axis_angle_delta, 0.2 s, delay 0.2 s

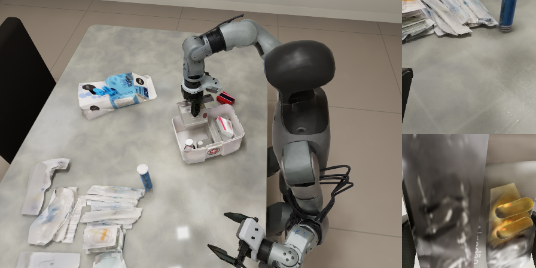R 305 -93 158, 3 7 -100, -45 89 5, 55. L 158 287 172, 91 -32 -27, -33 -94 -2, 82. Camera 162 513 908, 10 -56 -82, -98 -18 0

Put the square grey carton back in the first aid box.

right position: 0.0 1.1 0.3; rotation: 0.19 -0.97 -0.15 0.8; gripper: 4.8
left position: 0.0 0.0 0.0
